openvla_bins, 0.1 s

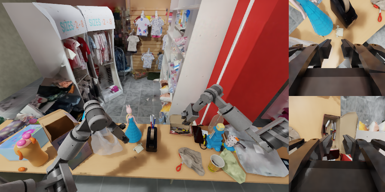R 296 184 882, -4 51 86, 7 -86 51, 28. L -117 256 701, 23 62 75, 71 42 -56, 26. Base. Camera 814, 0 -81 -58

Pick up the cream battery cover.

128 128 128 128 128 128 99 131 130 129 128 131 130 97 128 128 128
